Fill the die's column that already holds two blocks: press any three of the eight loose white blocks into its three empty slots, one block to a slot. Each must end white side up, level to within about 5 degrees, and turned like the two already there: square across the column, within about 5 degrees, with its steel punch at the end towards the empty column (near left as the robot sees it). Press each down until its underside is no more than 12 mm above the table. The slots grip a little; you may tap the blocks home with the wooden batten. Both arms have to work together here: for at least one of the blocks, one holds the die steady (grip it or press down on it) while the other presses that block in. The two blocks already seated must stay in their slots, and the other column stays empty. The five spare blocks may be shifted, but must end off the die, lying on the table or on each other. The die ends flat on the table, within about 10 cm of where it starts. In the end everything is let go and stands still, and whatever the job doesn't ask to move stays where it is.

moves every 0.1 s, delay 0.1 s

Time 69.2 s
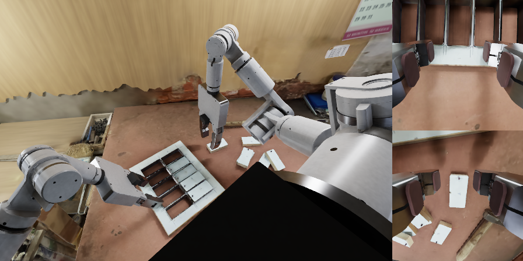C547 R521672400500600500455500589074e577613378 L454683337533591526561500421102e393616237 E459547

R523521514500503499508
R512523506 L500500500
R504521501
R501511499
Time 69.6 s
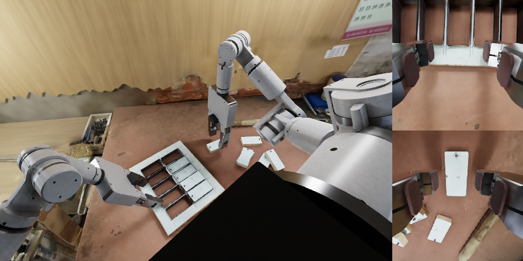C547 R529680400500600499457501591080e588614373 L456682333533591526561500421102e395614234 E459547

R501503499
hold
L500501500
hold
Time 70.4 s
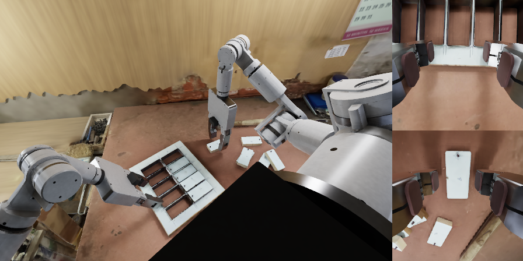C547 R529681400501600499458501591081e589615372 L456682333533591526561500421102e395614233 E459547

hold
L500500499
hold
hold
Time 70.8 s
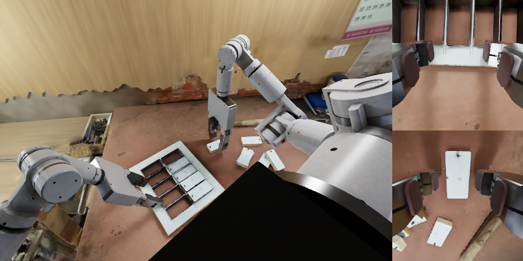C547 R529681400501600499458501591080e589615372 L457682333533591526561500421102e395615233 E459547

hold
hold
R500499500500499500505
hold
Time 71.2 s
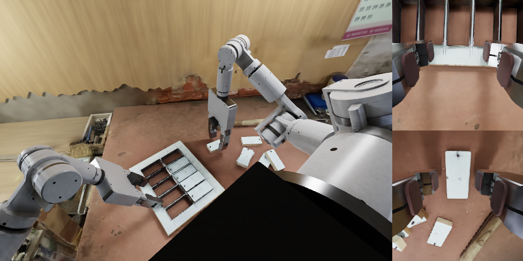C547 R529681400501600499457501590080e589615372 L457682333533591526561500421102e395615233 E459547

hold
hold
hold
hold
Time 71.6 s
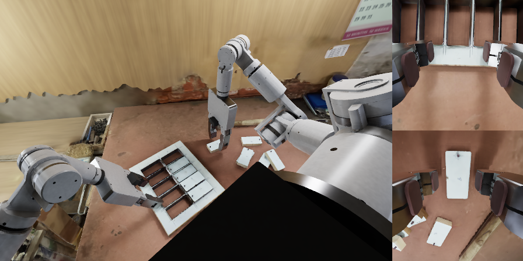C547 R529681400501600499457501590080e589615372 L457682333533591526561500421102e395615233 E459547

hold
hold
hold
hold
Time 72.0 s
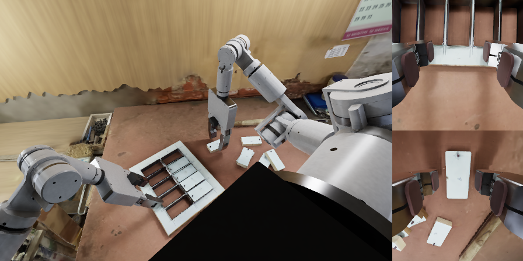C547 R529681400501600499457501590080e589615372 L457682333533591526561500421102e395615233 E459547

hold
hold
L500500500
R500503501
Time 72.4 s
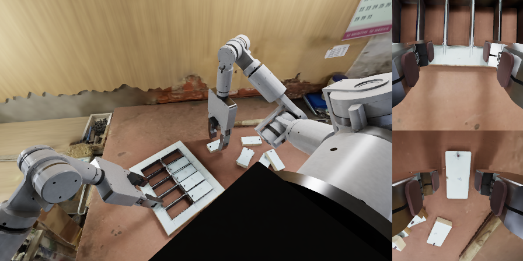C547 R529681400501600499457501590081e589615372 L457682333533591526561500421102e395615233 E459547

R501506502 L500501500
R501507501
R501507500
R501507500
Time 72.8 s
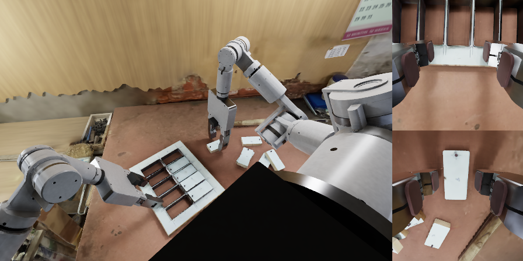C547 R529683401500600499457501590081e590615372 L457682333533591526561500421102e395615233 E459547

R500507500
R500506500
R500506500 L500499500
R500506500
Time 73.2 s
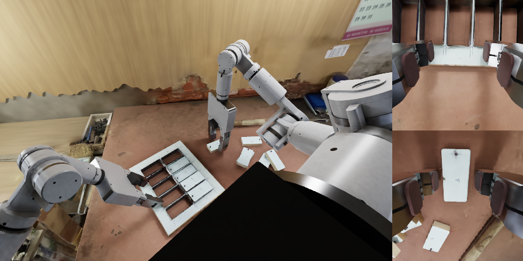C547 R529686401500600499457501590081e591616371 L457682333533591526561500421102e395615233 E459547

R501506499
R501504499
hold
hold
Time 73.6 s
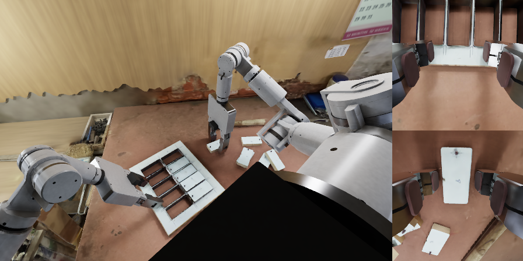C547 R529688401501600499457501590081e591617370 L457682333533591526561500421102e395615233 E459547

hold
hold
hold
hold
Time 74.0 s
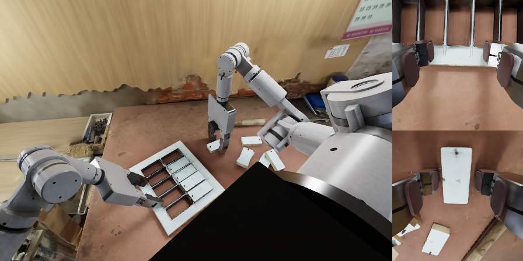C547 R529688401501600499457501590080e591617370 L457682333533591526561500421102e395615233 E459547

hold
hold
R500499500500500500505
hold
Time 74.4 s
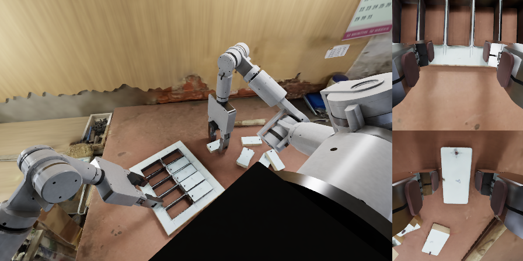C547 R529688401501600499457501590080e591617370 L457682333533591526561500421102e395615233 E459547

L501501500
hold
hold
L500500500
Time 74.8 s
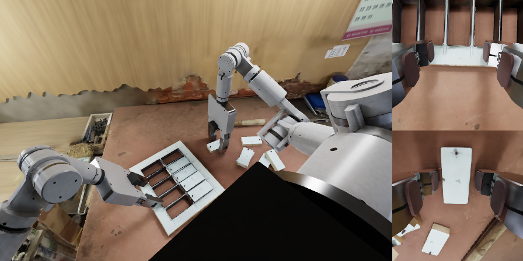C547 R529688401501600499457501590080e591617370 L457682333533591526561500421102e396615233 E459547

hold
L500500500
L500499500
hold
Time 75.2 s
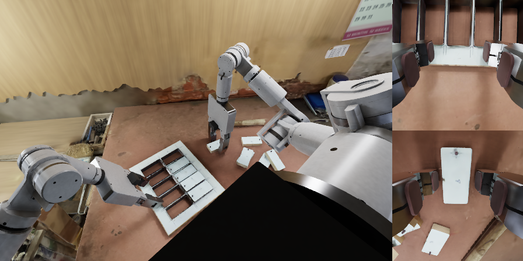C547 R529688401501600499457501590081e591617370 L457682333533591526561500421102e396614233 E459547

hold
hold
hold
hold
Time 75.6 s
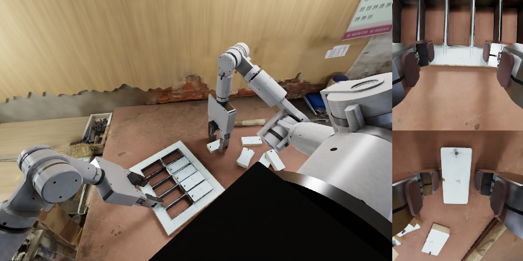C547 R529688401501600499457501590081e591617370 L457682333533591526561500421102e396614233 E459547

hold
hold
hold
hold
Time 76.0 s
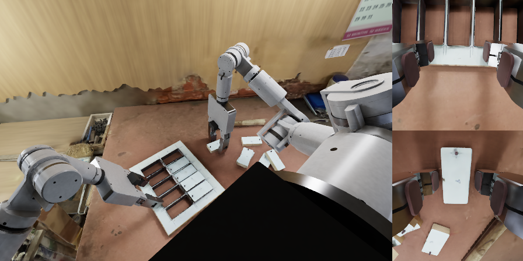C547 R529688401501600499457501590080e591617370 L457682333533591526561500421102e396614233 E459547

hold
R500500500500500500472
R499500500500500501475
R500500500500501500508
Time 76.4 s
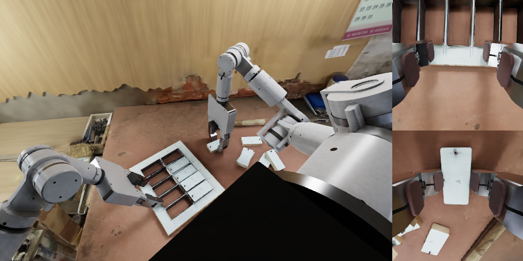C547 R529688401500600499457501590049e591617370 L457682333533591526561500421102e396614233 E459547

hold
hold
hold
R500494500
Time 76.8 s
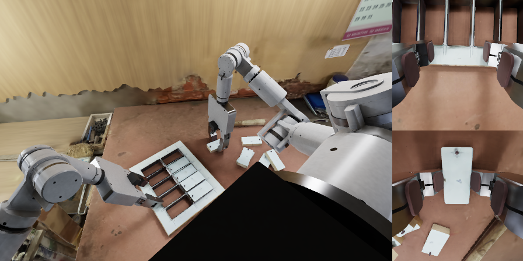C547 R530688401500600499457501590051e591617370 L457682333533591526561500421102e396614233 E459547

R500488500
R499479501
R499471501
R499470501
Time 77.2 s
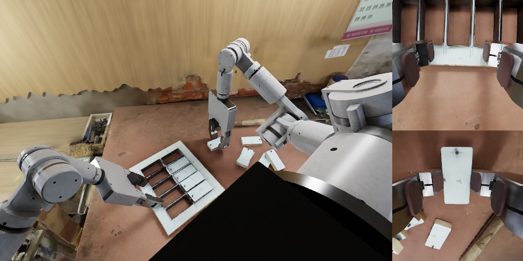C547 R530681400501600499457502590051e589614372 L457682333533591526561500421102e396614233 E459547

R499472501 L500501500
R499484501
R499496502 L500500499
hold
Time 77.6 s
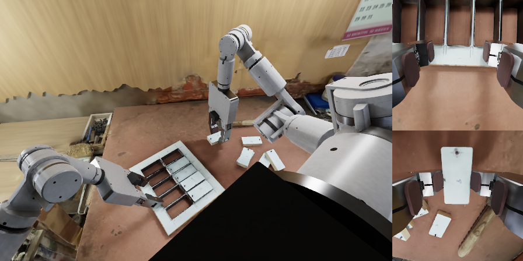C547 R527674405501600499457501590051e584612379 L454683337533591526561500421102e393616237 E459547

hold
R489496496500499500500
R479493492500498500500
R465493487501496501500
R455495484501496501500
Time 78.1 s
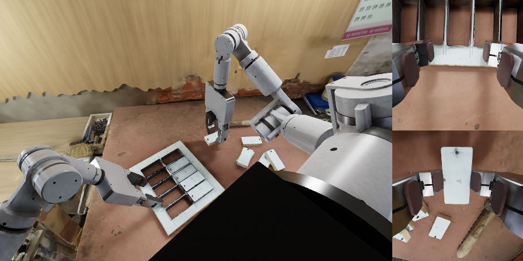C547 R522672398500600500455500589051e579610375 L457682333533591526561500421102e396615233 E459547

R450498481500495500500
R448500480500495500500
R448500480500495500500
R450500481500495500500
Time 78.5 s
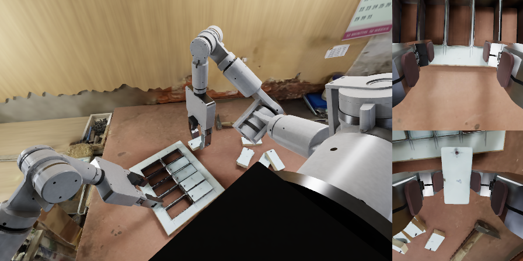C547 R501672390500600500449500586051e563609374 L457682333533591526561500421102e396615233 E459547

R448500480500495500500
R448500480500495500500
R455503482500496500500
R461506484500496500500
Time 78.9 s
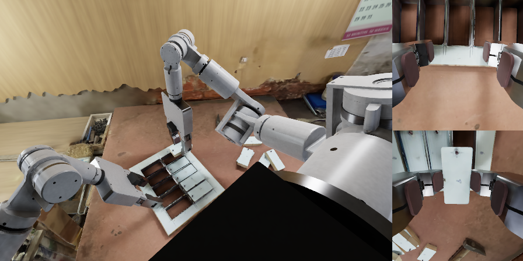C547 R480673382500600500443500582051e547606371 L457682333533591526561500421102e396615233 E459547

R477513491
R493517497
R500514500
R502510500
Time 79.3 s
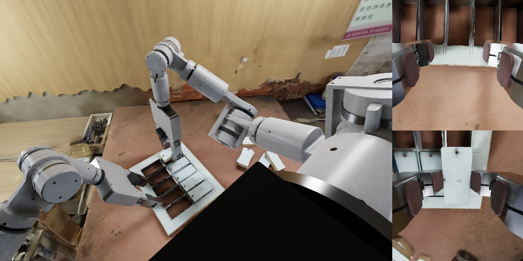C547 R471679383500600500441500581051e540608372 L454683337533591526561500421102e393616237 E459547

R501508500
R500507500
R500504500
hold
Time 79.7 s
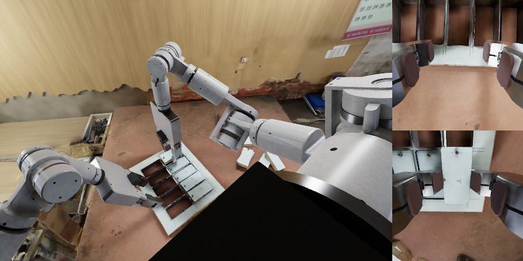C547 R471682383500600500441500581051e540609371 L454683337533591526561500421102e393616237 E459547

hold
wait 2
R501500502
R501501503
R501503502
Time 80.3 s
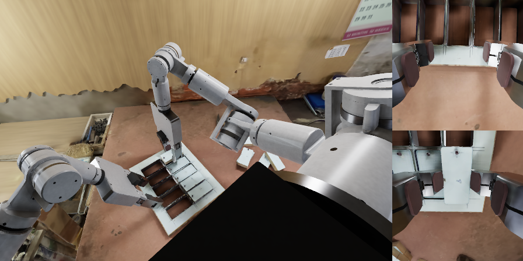C547 R471682384500600500441500581051e541609371 L454683337533591526561500421102e393616237 E459547

R500505500
R500505500
R500504500
R500502500
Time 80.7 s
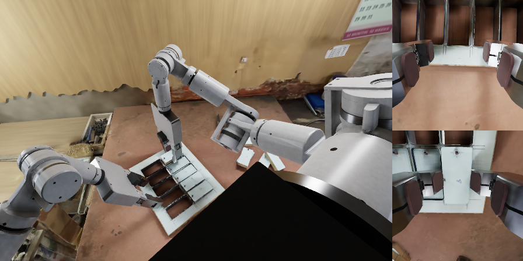C547 R471684384500600500441500581051e541610371 L454683337533591526561500421102e393616237 E459547

hold
hold
hold
R500500500500500500514
R500499500500500500514
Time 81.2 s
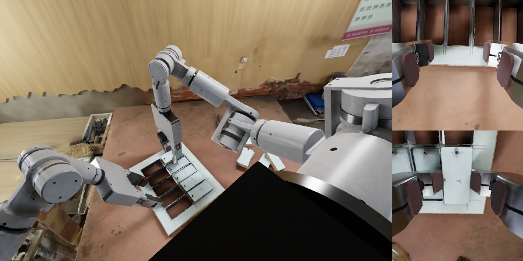C547 R471684384500600500441500581060e541610371 L454683337533591526561500421102e393616237 E459547

R500496500500500500506
R500494500500500500508
R500493500
R500492500
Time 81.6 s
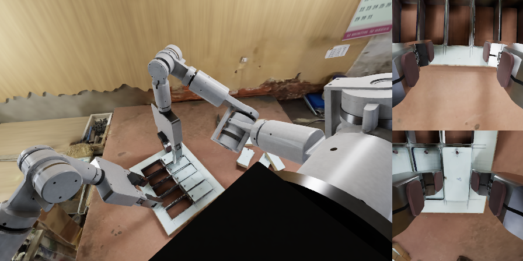C547 R472683384500600500441500581062e541610371 L454683337533591526561500421102e393616237 E459547

R500495500500500500477
R500499501500500500476
R500502500500500500482
R500504500500500500488
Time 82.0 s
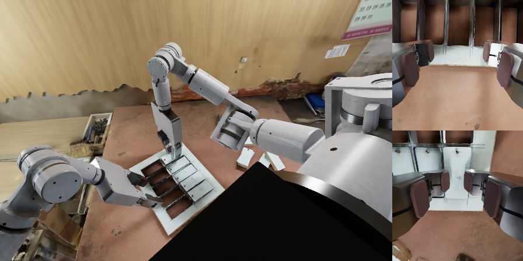C547 R472682384500600500441500581016e541609371 L454683337533591526561500421102e393616237 E459547

R500505500
R500506500500500500492
R500507500500500500493
R500508500
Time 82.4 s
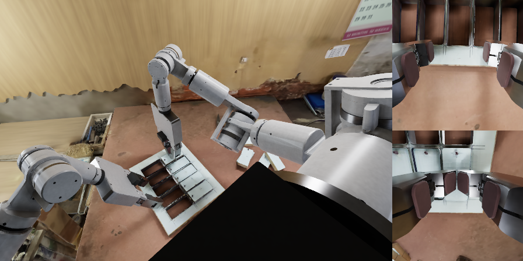C547 R471684384500600500441500581015e541610371 L454683337533591526561500421102e393616237 E459547

R500507500
R501506500
R500504500
R500502500
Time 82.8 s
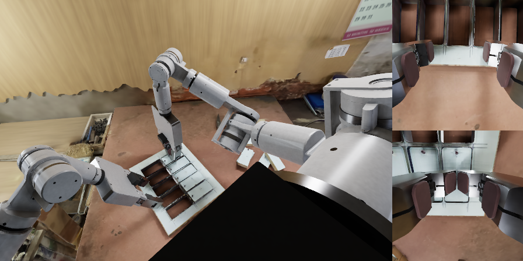C547 R471687384500600500441500581015e542611370 L454683337533591526561500421102e393616237 E459547

R500502500
hold
hold
hold
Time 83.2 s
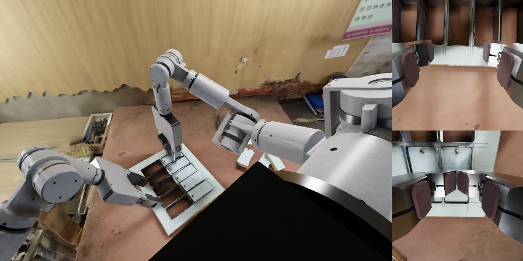C547 R471687384500600500441500581015e542611370 L454683337533591526561500421102e393615237 E459547

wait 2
R500490500500500500506 L500489500
R500480500500500500506 L500478500
R504471497500500500522 L499468501
R507464495500500500522 L501459502
R514469492500500500540 L500467502
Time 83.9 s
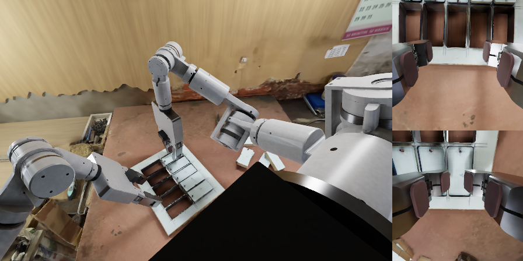C547 R473677383501600500441501581042e541609372 L454672336533591525561500421102e393611240 E459547

R521474487500500500540 L500475502
R517481489500500501537 L500487501e490489503
R513488492500500501522 L501496501e489493500
R506494497500500500507 L498501500
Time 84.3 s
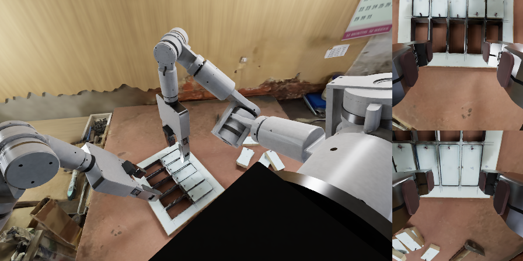C547 R483667375500600500441500581101e545606369 L458664333534591525561500420102e393605239 E459547

Re497503496
Re497503496
hold
hold
